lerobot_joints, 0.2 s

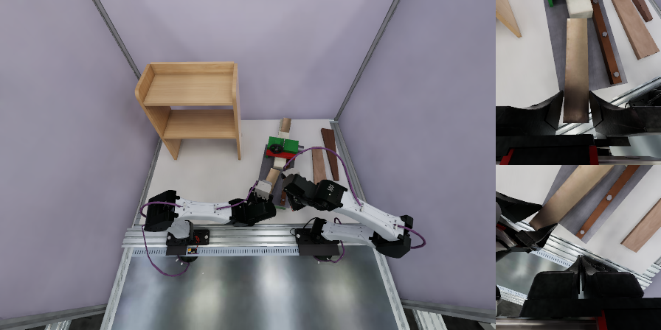R joints 61 54 61 -73 14 33, 103 -163 194, 43 24 -87, 43 -90 -4, 0. L joints -84 88 56 -19 -45 -43, 141 -46 127, 76 -37 -54, -42 -91 3, 51. Camera -180 11 964, 52 1 -85, -1 -100 -1
{"right_j1.pos": 61.4, "right_j2.pos": 53.7, "right_j3.pos": 61.3, "right_j4.pos": -72.6, "right_j5.pos": 14.5, "right_j6.pos": 33.0, "right_grip.pos": 0, "left_j1.pos": -84.4, "left_j2.pos": 87.9, "left_j3.pos": 56.1, "left_j4.pos": -19.0, "left_j5.pos": -45.5, "left_j6.pos": -43.1, "left_grip.pos": 58}

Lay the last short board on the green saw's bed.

{"right_j1.pos": 63.2, "right_j2.pos": 52.4, "right_j3.pos": 60.1, "right_j4.pos": -71.2, "right_j5.pos": 14.5, "right_j6.pos": 34.7, "right_grip.pos": 0, "left_j1.pos": -84.0, "left_j2.pos": 88.2, "left_j3.pos": 56.9, "left_j4.pos": -17.8, "left_j5.pos": -46.2, "left_j6.pos": -39.7, "left_grip.pos": 76}
